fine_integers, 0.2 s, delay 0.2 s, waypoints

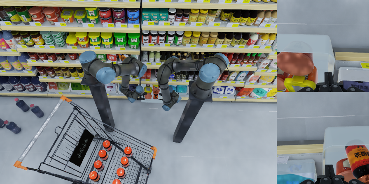R 373 -180 177, 34 10 -94, -14 99 5, 0. L 339 76 179, 36 -1 -93, -14 99 -7, 0. Camera -821 -81 1951, 56 9 -83, 16 -99 0
37320,-17991,17720,-1757,27803,1088,0,33924,7631,17933,-2143,27653,-562,0

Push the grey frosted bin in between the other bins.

29821,-17302,16371,-1637,27640,1068,14,26599,5484,16516,-2136,27572,-420,0
